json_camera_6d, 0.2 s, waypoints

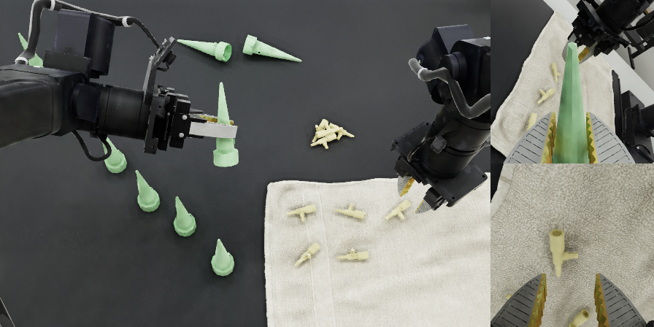R 225 45 714, -9 57 82, 59 70 -42, 26. L -26 -43 647, 97 15 21, 17 28 -95, 17. Camera 716, -2 -48 -88
{"right": {"position": [0.225, 0.045, 0.714], "rotation": [0.806, -0.440, 0.397, 0.585, 0.697, -0.415], "gripper": 0.026}, "left": {"position": [-0.026, -0.043, 0.647], "rotation": [0.202, -0.949, -0.244, 0.167, 0.278, -0.946], "gripper": 0.017}}

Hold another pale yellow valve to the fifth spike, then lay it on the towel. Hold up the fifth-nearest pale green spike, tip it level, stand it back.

{"right": {"position": [0.224, 0.028, 0.702], "rotation": [0.810, -0.452, 0.373, 0.578, 0.720, -0.384], "gripper": 0.027}, "left": {"position": [-0.028, -0.040, 0.649], "rotation": [0.055, -0.876, 0.479, 0.237, -0.454, -0.859], "gripper": 0.000}}
